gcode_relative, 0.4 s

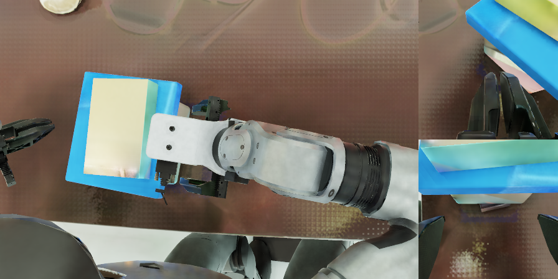R 192 15 128, 7 70 -71, 99 -11 -2, 82. L 209 240 132, 43 -62 -66, -80 -60 4, 4. Camera 149 -198 721, 8 30 -95, 7 -95 -30

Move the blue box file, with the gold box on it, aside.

T1 G91 G1 X-3.6 Y3.5 Z-0.9 A0.0 B0.0 C0.3 S81.8
T2 G91 G1 X0.6 Y0.1 Z-0.5 A-0.1 B0.1 C-0.5 S3.8
